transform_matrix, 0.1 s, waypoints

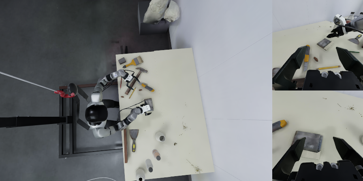R 422 14 78, 78 10 -62, 20 -98 9, 72. L 324 221 154, 70 -67 -24, -69 -72 0, 80. Camera 283 -45 1360, 3 18 -98, 99 -11 1
right matrix: 0.595 0.196 0.779 0.422 0.193 -0.976 0.098 0.014 0.780 0.092 -0.619 0.078; gripper: 0.072
left matrix: 0.174 -0.689 0.704 0.324 -0.163 -0.725 -0.669 0.221 0.971 0.002 -0.239 0.154; gripper: 0.080

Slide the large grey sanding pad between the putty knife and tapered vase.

right matrix: 0.579 0.296 0.760 0.410 0.283 -0.947 0.153 0.050 0.765 0.127 -0.632 0.068; gripper: 0.071
left matrix: 0.202 -0.676 0.709 0.322 -0.167 -0.737 -0.655 0.229 0.965 0.014 -0.261 0.149; gripper: 0.082
